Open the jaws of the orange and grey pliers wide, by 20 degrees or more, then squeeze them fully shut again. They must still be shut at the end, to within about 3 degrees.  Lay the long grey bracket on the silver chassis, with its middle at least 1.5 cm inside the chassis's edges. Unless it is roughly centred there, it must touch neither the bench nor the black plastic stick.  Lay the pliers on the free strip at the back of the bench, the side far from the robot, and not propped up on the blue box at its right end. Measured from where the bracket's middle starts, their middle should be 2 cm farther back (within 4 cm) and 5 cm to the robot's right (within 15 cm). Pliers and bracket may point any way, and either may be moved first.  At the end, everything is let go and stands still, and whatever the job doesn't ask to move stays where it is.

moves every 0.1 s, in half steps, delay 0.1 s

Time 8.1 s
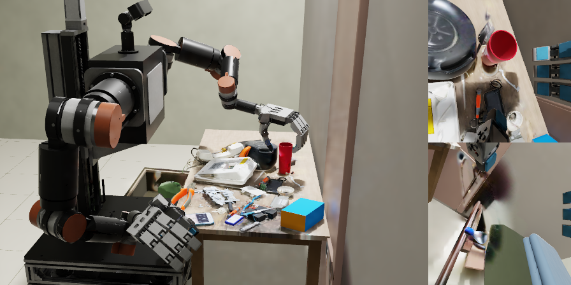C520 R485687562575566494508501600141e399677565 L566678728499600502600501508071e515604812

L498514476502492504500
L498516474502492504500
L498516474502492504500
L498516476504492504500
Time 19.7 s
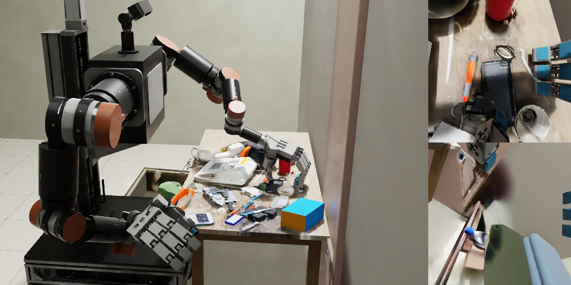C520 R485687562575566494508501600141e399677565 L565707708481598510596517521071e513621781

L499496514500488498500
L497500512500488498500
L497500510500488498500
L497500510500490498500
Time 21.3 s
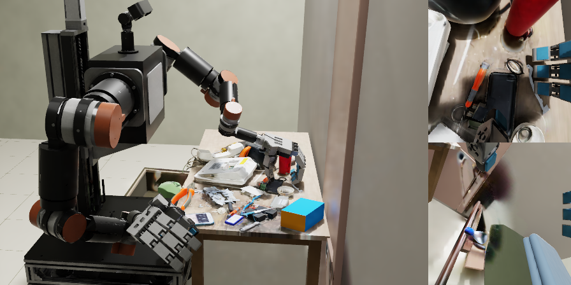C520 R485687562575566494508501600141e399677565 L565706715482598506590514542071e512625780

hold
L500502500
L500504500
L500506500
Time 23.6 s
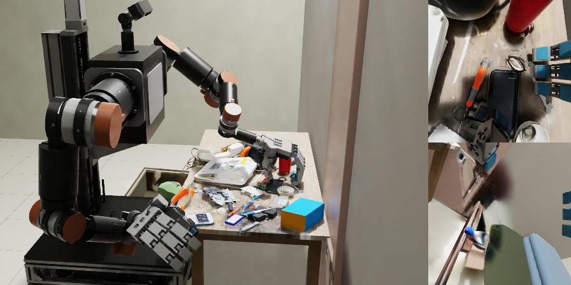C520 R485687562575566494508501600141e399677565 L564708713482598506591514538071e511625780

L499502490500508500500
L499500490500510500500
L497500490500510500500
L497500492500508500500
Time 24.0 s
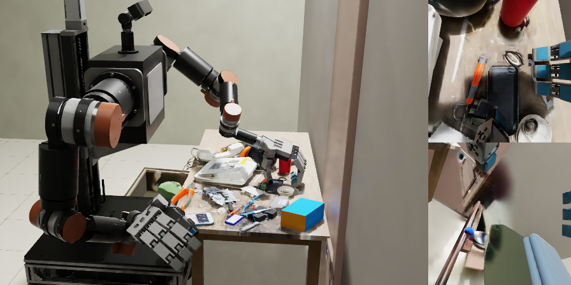C520 R485687562575566494508501600141e399677565 L564708711482598508594514532071e512625781

L499500490500508500500
L499500490500510500500
L499500492500508500500
L500500496
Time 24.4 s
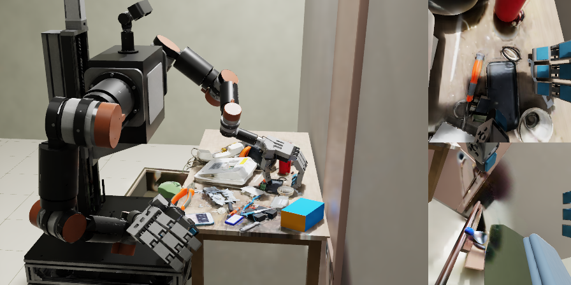C520 R485687562575566494508501600141e399677565 L564708709483598509596514525071e512624781

L499500494500504500500
L499500492500508500500
L499500494500506500500
L500500496500504500500e501488494
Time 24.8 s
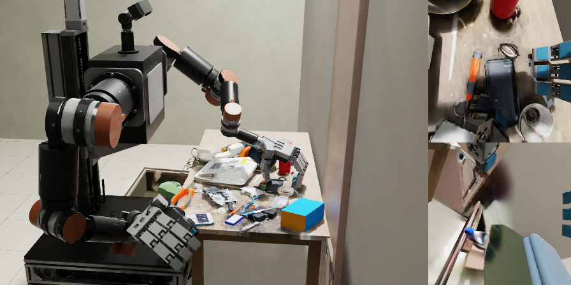C520 R485687562575566494508501600141e399677565 L563708708483598509597514521071e512624782

L499500494500506500500e501488494
L499500494
L500500496500504500500
L500500496
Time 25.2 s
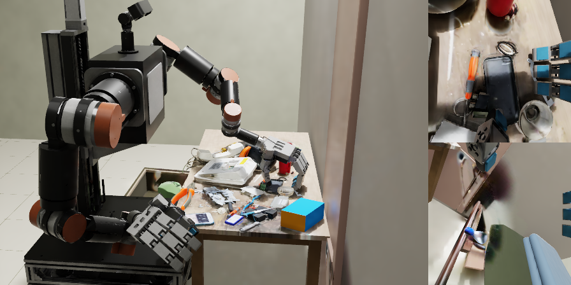C520 R485687562575566494508501600141e399677565 L563708706484598510597514518071e512622781

L500500496500504500500
L500500496
L500500496500504500500
hold
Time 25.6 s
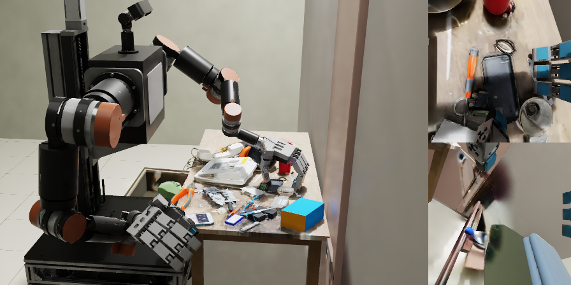C520 R485687562575566494508501600141e399677565 L563708705484598510598514515071e512622781

L500500498500504500500
L500500496
L502500496500504500500
L500500496
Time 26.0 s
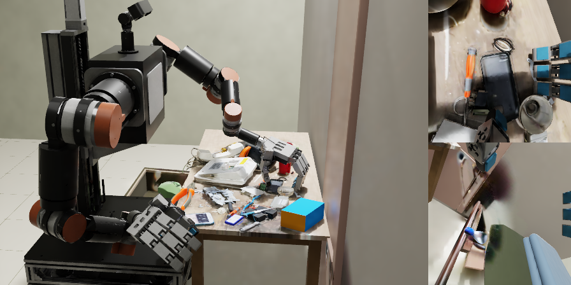C520 R485687562575566494508501600141e399677565 L563708705484598511598514513071e513622781

L500500496500502500500
hold
hold
hold
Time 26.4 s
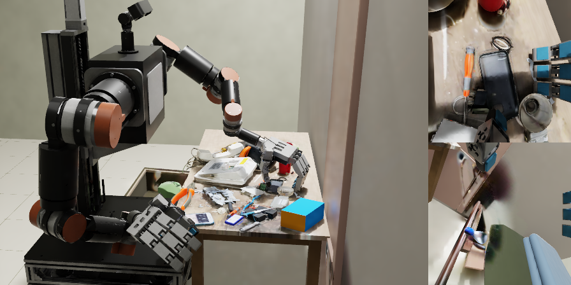C520 R485687562575566494508501600141e399677565 L563708704484598511598514511071e513622781

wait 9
R506502499e504500500
R520510502503498506500e514502497
R543518504507496513500e526504494
R563522508510494519500e537506493
R578526517512488523500e551506489
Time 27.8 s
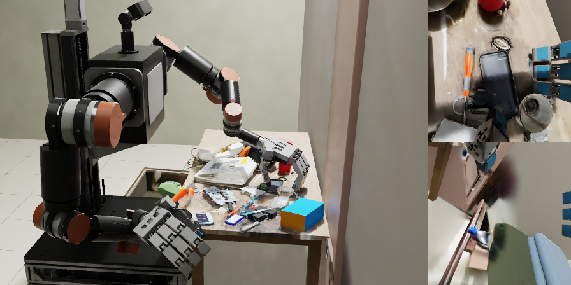C520 R492691562570572498506498600141e403678564 L563708704484598511598514511071e513622781

R591528528514484525500e561504486
R602524541513478529500e571502487
R608518558511470533500e579498485
R607510574511462533500e585492482
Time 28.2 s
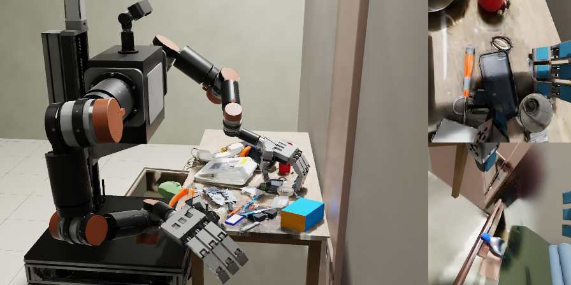C520 R512697570551585514493488599141e417678561 L563708704484598511598514511071e513622781

R605498593507456531500e591486482
R594484608503448528500e595478481
R581470619498442526500e592470479
R564460625492436523500e591464482
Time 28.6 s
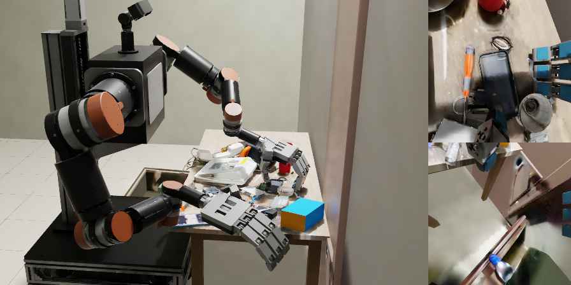C520 R532697591519594530462479590141e436674558 L563708704484598511598514511071e513622781

R546448628490432517500e587458482
R526442624485432513500e585452482
R509438618481430508500e581446482
R494438609480432504500e571444483
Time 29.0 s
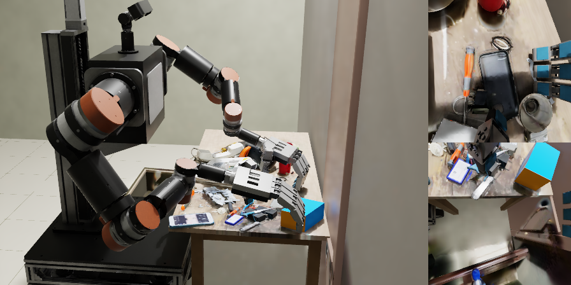C520 R540687619491597522424479562141e454665554 L563708704484598511598514511071e513622781

R481440594480436500500e565442484
R470444583482438496500e555444485
R464450568481444494500e547446488
R465456555483452494500e541450490
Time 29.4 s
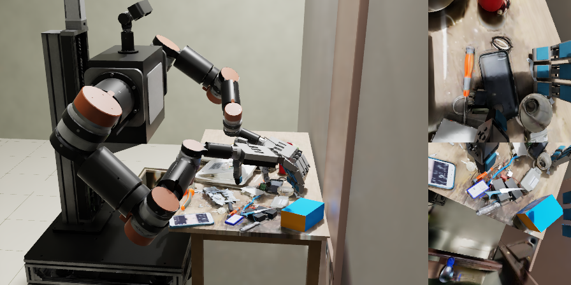C520 R535676639486599500403486521141e467654551 L563708704484598511598514511071e513622781

R468464545487460493500e533456493
R471472533489468493500e526464494
R478480520491478495500e518474496
R487488511496488498500e510484497
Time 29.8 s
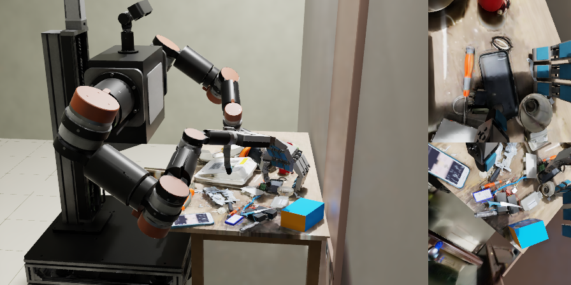C520 R528669647492599487400492495141e473645549 L563708704484598511598514511071e513622781

R496496504e504494500
hold
hold
hold
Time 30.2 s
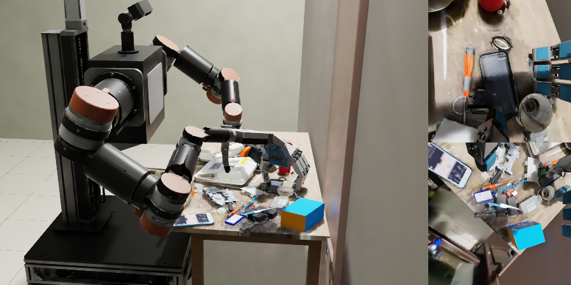C520 R527668648493599486401492491141e474644549 L563708704484598511598514511071e513622781

hold
R507506507 L500496500
R514512517500504500500 L500494502
R516512519500506502500e494532539 L502492502
R514512521500504502500e490536541 L502492502
R512514523502504502500 L502492502
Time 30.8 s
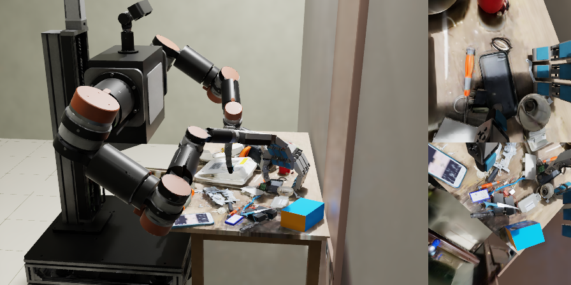C520 R530670651493599486401492494141e474647554 L563707704484598511598515511071e513621782

R514514521500506502500 L502494502
R511510515 L500494502
R511510515500504500500e491522531 L503496506500496500480
R516512517e489524535 L507498509500494500480
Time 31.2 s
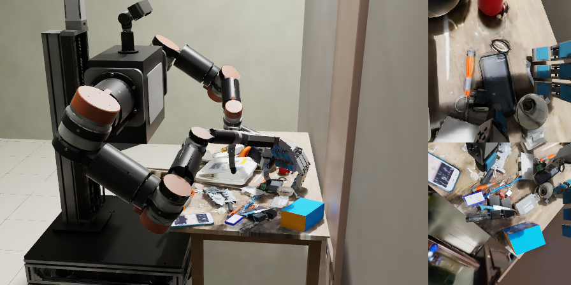C520 R533672655491599486400491498141e474650560 L563705704484598511598515511064e513620782

R512514521502504502500 L507498509502494500500
R516512519500506502500 L507498509502492500500
R516512521 L507498507500492500500
R516512521500504502500 L507500509500492500500
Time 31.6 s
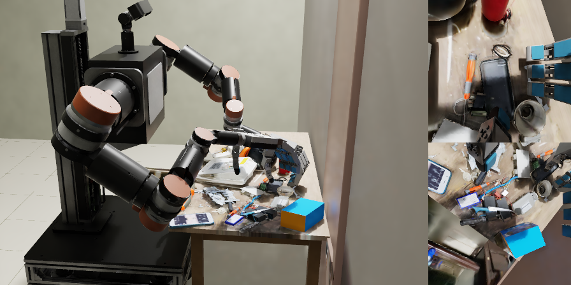C520 R536675659490599487401490501141e473653567 L565705707484598511598514517049e513620782

R511510515e495510529 L505500508
R511508515500504500500e494510527 L505498508500494500500
R514512519500506502500 L507498509502492500500
R516514519500506502500 L507498507502492500500
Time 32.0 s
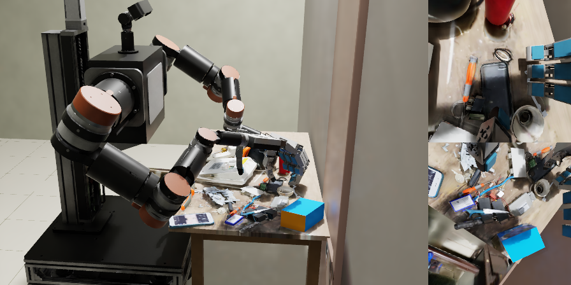C520 R539678662488599487401489504141e473654572 L566705708483598510597514522050e513620781

R516512519 L507498507500492500500
R514512519500504500500 L507500509500494500500
R516512519498506500500 L507500509500494500500
R512510517 L505498508500494502500
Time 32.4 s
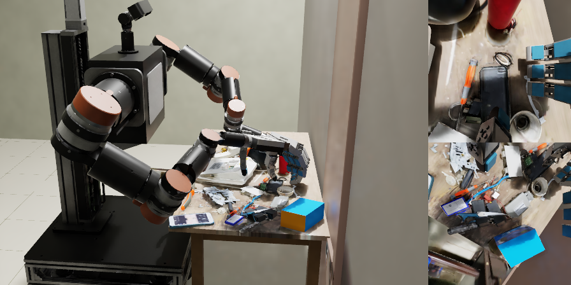C520 R543680666487598488401488508141e473653578 L567704710483598510595514527050e513620780

R512510517500504502500 L505500508500494502487
R514512517 L507502509502492500487
R516512519500504500500 L505504510502492500500
R516512519500506500500 L505504510500492500500e498512504
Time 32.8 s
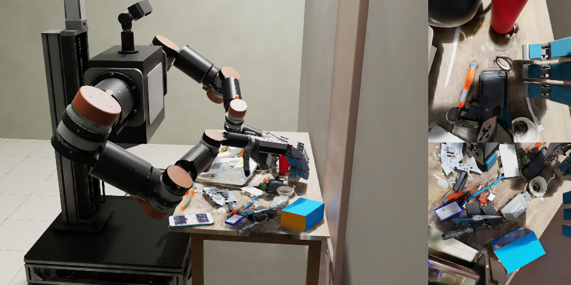C520 R546683670486598488401487511141e473652583 L569705712482598510594514532035e513620780

R516512521500506502500e510482523 L505502512500492500500e498512504
R516512521e512480521 L505504510500492500500
R513508513498502500500 L505502508
R509514505498504502500 L505504510500494500500
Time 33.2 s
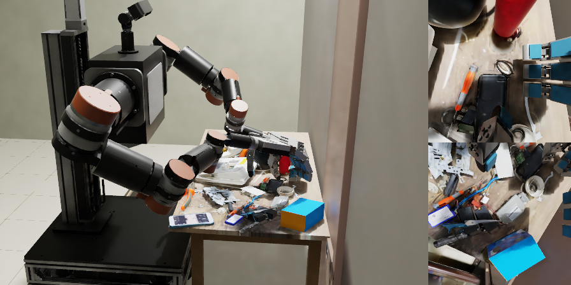C520 R549685674484598489402486515141e474650588 L570705714481598509592514537036e512622780

R508522503 L507504513502490502500
R510526503498504502500 L505504512502490502500
R510528501 L505502512500492500500
R506524501498502504500e505490508 L505504512500492500500
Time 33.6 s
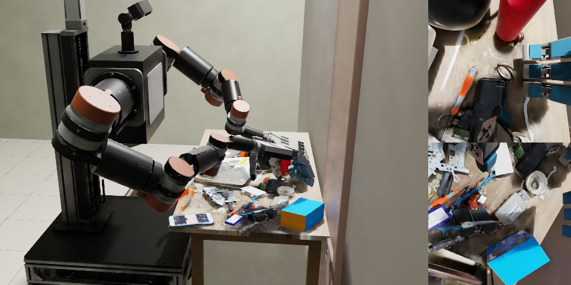C520 R551690675482598488403485518141e474649591 L571706717480598509589514543036e512623779

R504518500e508488503 L505504508500494500500
R508514499498502500500 L502504502
R508518501498504502500 L500504502
R506518501 L500504500
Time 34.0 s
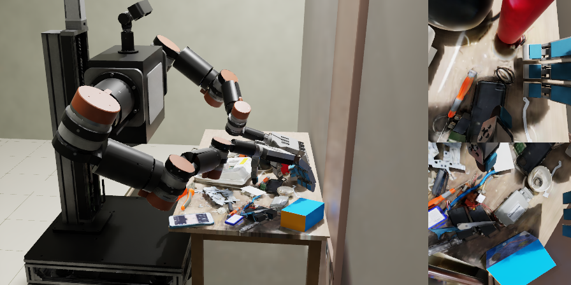C520 R553694675480597488403483520141e474648593 L572707718480598508588514546036e511624778

R504516502
R504514500500502502500 L500504500
R504512502e507490505
R504512502498502500500e507488505 L500502500
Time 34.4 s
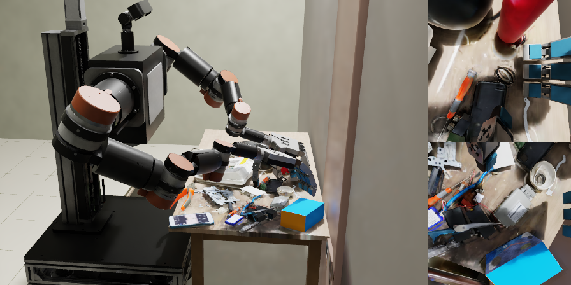C520 R553698675478597489404481521141e474648595 L572707718480598508588514546036e511624778

R506510497 L500502500
R502508502500502502500
R502508500 L500502500
R502508500
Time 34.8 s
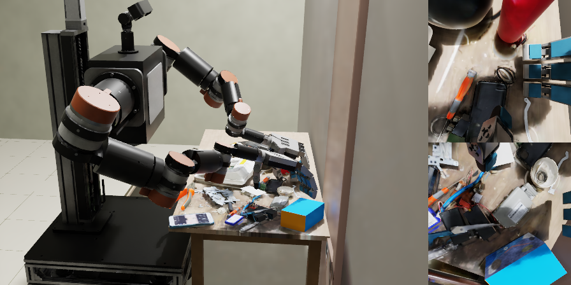C520 R554700675478597488405481522141e474646597 L572708718480598508588514546036e511625778

R502508500
R500506500
R500506500
R500506500e506492499
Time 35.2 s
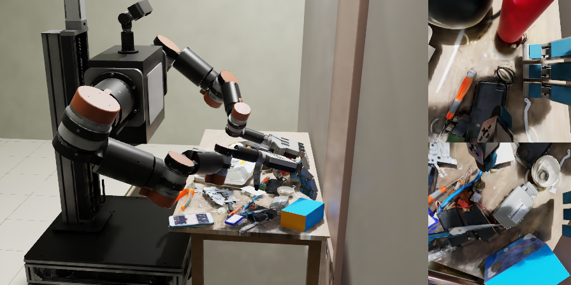C520 R555701675477597488405480523141e474646597 L572708718480598508588514546036e511625778

R500506500e508490499
R502504498
R500504500
R500504500
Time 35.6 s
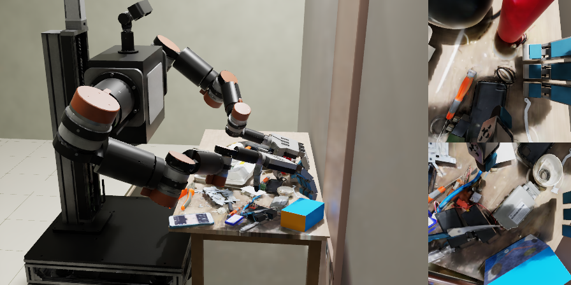C520 R555702675477597488405480523141e474646597 L572708718480598508588514546036e511625778

R500504500
R500506500
R500506500
R500504500
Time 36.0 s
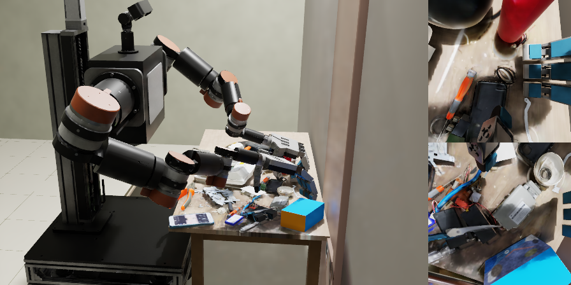C520 R555703675477597488405480523141e474646597 L572708718480598508588514546036e511625778

R500504500
R500506500
hold
hold
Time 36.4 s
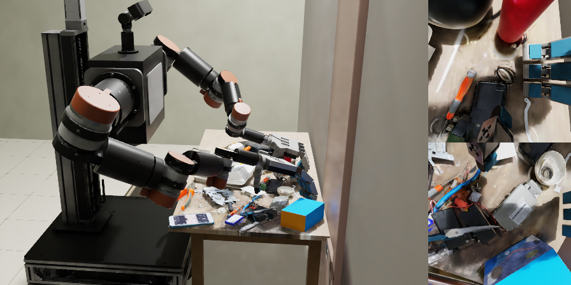C520 R555704675477597488405480523141e474646598 L572708718480598508588514546036e511625778

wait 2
R498502500 L502502498
R498504502 L502504498
R500504502 L502504496
R500504502 L502504496
